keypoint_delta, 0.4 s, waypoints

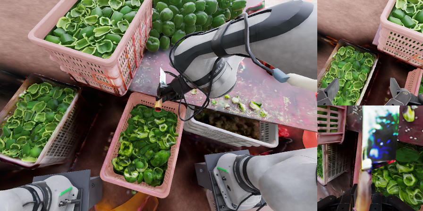R 45 565 257, -55 83 -11, 83 55 -6, 28. L -477 302 206, -7 88 48, 99 1 13, 89. Camera 702, 6 93 37, 100 -6 0

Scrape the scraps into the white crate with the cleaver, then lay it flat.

R472507508525516498479486502
